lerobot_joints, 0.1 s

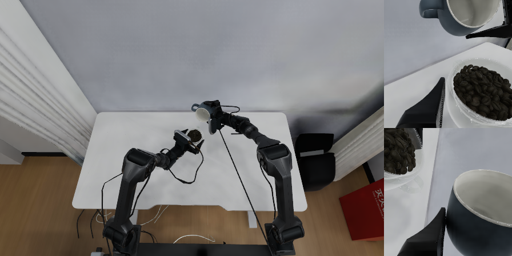R joints 15 133 -93 -73 -32 -17, 558 -40 251, 61 69 -38, 46 8 88, 93. L joints -24 134 -60 17 -57 -6, 458 25 176, 74 -62 -26, -64 -77 4, 97. Camera -90 18 1178, 51 2 -86, -1 -100 -2
{"right_j1.pos": 15.0, "right_j2.pos": 133.0, "right_j3.pos": -93.5, "right_j4.pos": -73.0, "right_j5.pos": -31.9, "right_j6.pos": -17.0, "right_grip.pos": 94, "left_j1.pos": -23.5, "left_j2.pos": 134.2, "left_j3.pos": -60.2, "left_j4.pos": 16.5, "left_j5.pos": -56.6, "left_j6.pos": -6.3, "left_grip.pos": 98}

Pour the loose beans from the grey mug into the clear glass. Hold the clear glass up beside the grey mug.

{"right_j1.pos": 13.8, "right_j2.pos": 131.6, "right_j3.pos": -89.9, "right_j4.pos": -64.9, "right_j5.pos": -31.8, "right_j6.pos": -12.3, "right_grip.pos": 52, "left_j1.pos": -20.0, "left_j2.pos": 133.3, "left_j3.pos": -56.7, "left_j4.pos": 15.7, "left_j5.pos": -59.2, "left_j6.pos": -5.0, "left_grip.pos": 57}
